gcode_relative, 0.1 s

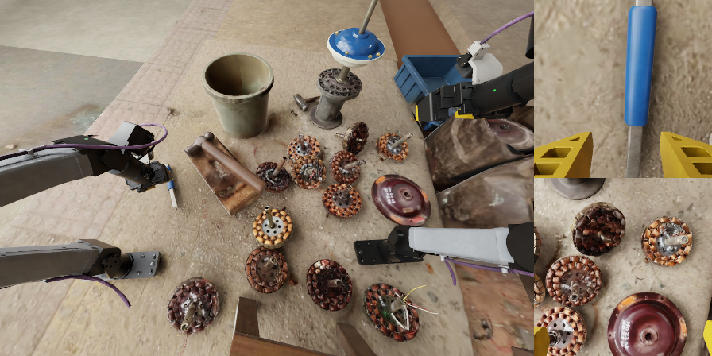R 277 -445 315, 46 -1 -89, 1 -100 1, 93. L 246 323 69, 21 1 -98, 38 -92 7, 40. Camera -33 -5 617, 45 -5 -89, -5 -100 3

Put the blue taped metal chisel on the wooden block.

T2 G91 G1 X-0.2 Y0.4 Z-3.1 A-0.1 B0.0 C-0.4 S38.9
